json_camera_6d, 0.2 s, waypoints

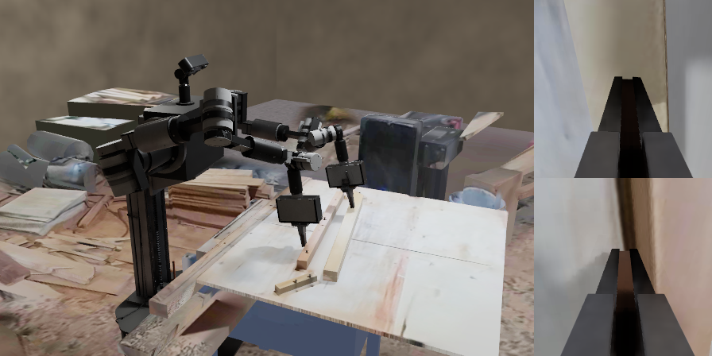R 125 219 1684, 15 95 27, 89 -2 -45, 0. L 331 103 1935, 22 95 23, -88 10 47, 0. Camera 809, 0 -94 -34
{"right": {"position": [0.125, 0.219, 1.684], "rotation": [0.428, -0.305, 0.851, 0.891, -0.016, -0.454], "gripper": 0.000}, "left": {"position": [0.331, 0.103, 1.935], "rotation": [-0.422, 0.305, -0.854, -0.878, 0.096, 0.468], "gripper": 0.000}}

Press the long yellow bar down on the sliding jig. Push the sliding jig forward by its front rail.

{"right": {"position": [0.137, 0.221, 1.679], "rotation": [0.428, -0.307, 0.850, 0.891, -0.015, -0.454], "gripper": 0.000}, "left": {"position": [0.341, 0.107, 1.932], "rotation": [-0.425, 0.309, -0.851, -0.878, 0.088, 0.470], "gripper": 0.000}}
